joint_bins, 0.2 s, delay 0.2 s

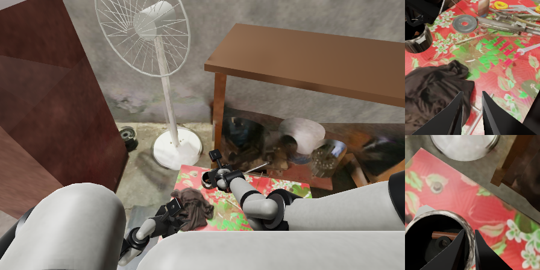R joints -2 -25 13 -42 -43 11 -10, 553 8 92, 58 24 -78, 40 -92 1, 10. L joints 24 57 -23 -106 7 -11 -27, 331 121 160, 40 -73 -55, -88 -48 1, 19. Torso joints 429. Base. Camera 64 62 858, 69 0 -72, 0 -100 0

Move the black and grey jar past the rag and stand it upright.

123 120 140 129 118 129 128 0 129 138 128 117 135 132 133 55 116 128 128 128
